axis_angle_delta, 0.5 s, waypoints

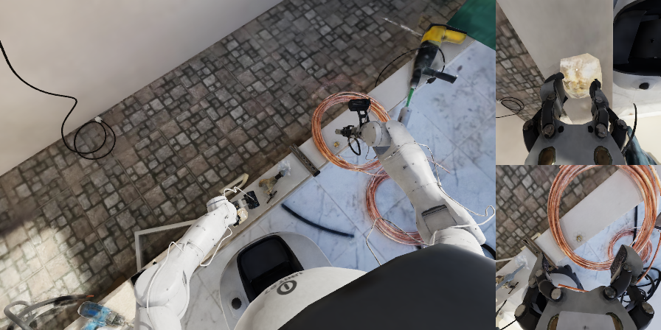R 416 -549 170, 43 -18 -88, -39 -92 0, 120. L 336 29 23, 0 -18 -98, -100 4 -1, 45. Camera 229 21 1099, 25 -13 -96, -45 -90 0

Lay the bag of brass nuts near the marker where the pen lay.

right position: 0.0 0.0 0.0; rotation: -0.73 -0.52 0.43 0.1; gripper: 12.0
left position: 0.1 -0.3 -0.3; rotation: -0.93 0.03 -0.36 0.2; gripper: 0.0
